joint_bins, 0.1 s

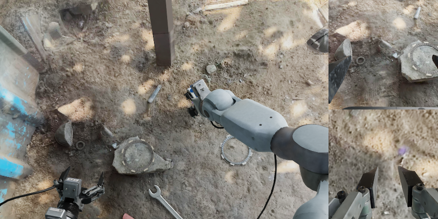R joints -5 67 -79 52 86 -28 3, 551 -138 37, 26 17 -95, 54 -84 0, 28. L joints 115 -72 -29 -122 -12 15 -3, 297 211 230, 79 -12 -60, -15 -99 0, 101. Camera 178 -25 1222, 30 0 -96, -1 -100 0

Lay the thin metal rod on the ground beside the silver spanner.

129 130 123 126 131 130 127 74 128 128 128 128 128 128 128 255
